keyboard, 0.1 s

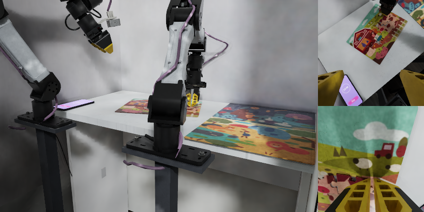R 128 244 987, -5 100 1, 98 5 -17, 4. L -190 33 953, 53 82 21, 37 -1 -93, 94. Camera 260, 0 25 97, 100 0 0

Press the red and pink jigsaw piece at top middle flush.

R> x1
